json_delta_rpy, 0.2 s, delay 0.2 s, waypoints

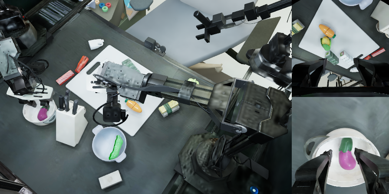R 184 -159 43, -1 -2 -100, -48 88 -1, 39. L 5 86 189, -26 -25 -93, 61 -79 4, 60. Camera 258 376 846, -37 -26 -89, -57 82 0

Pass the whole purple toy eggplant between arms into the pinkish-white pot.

{"right": {"position": {"x": -16.1, "y": -25.9, "z": 74.0}, "rotation": {"roll": 1.1, "pitch": -0.9, "yaw": 0.0}, "grip": 1.00}, "left": {"position": {"x": 1.8, "y": 3.9, "z": -9.9}, "rotation": {"roll": 1.7, "pitch": 0.2, "yaw": 0.4}, "grip": 1.00}}
